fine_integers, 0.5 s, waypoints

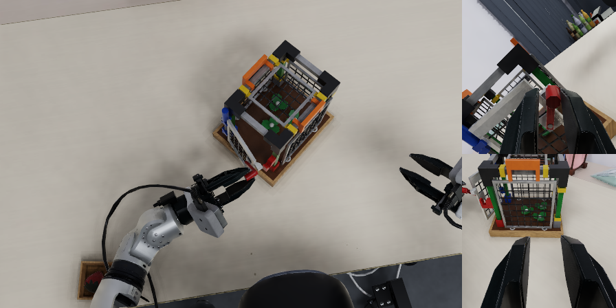R 268 -237 176, 69 67 -29, 70 -71 1, 25. L 287 19 115, 38 -92 12, -64 -35 -68, 17. Camera 81 62 938, 29 -2 -96, -8 -100 0
26806,-23698,17603,-20522,-8424,-15266,2471,28678,1887,11487,10699,-15684,20943,1743

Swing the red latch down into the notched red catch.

26809,-23701,17600,-20541,-8427,-15258,2528,28631,1714,11342,10787,-15982,20893,632
